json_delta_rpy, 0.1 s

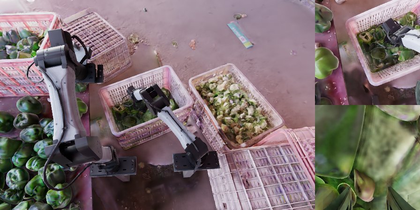R 428 73 104, 11 -5 -99, -44 -90 -1, 37. L 280 233 665, 47 -1 -88, -3 -100 -1, 98. Camera -180 -18 1202, 51 -1 -86, -6 -100 -2

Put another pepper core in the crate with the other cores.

{"right": {"position": {"x": 0.2, "y": 0.1, "z": -1.6}, "grip": 0.37}}
